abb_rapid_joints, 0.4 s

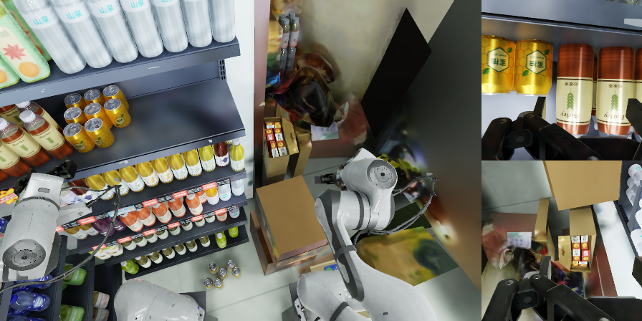R joints -4 -62 -6 -161 -3 127 -8, 351 -331 -98, 46 -1 -89, 1 100 -1, 89. L joints -24 -82 45 -148 79 140 -36, 380 554 92, 88 33 -33, -36 93 -2, 88. Camera -86 8 740, 55 -2 -84, -8 -100 -3
T_ROB_R: MoveAbsJ [-4.1,-62.0,-6.1,-160.8,-3.0,126.6,-7.8], vmax, fine, tool0;
T_ROB_R: g_MoveTo 88.8;
T_ROB_L: MoveAbsJ [-24.0,-81.9,44.7,-147.9,79.1,139.7,-36.1], vmax, fine, tool0;
T_ROB_L: g_MoveTo 88.3;

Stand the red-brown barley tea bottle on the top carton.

T_ROB_R: MoveAbsJ [-3.7,-51.8,-8.7,-160.8,-4.3,128.5,-13.0], vmax, fine, tool0;
T_ROB_L: MoveAbsJ [-23.6,-68.7,39.0,-144.2,87.0,136.2,-56.0], vmax, fine, tool0;
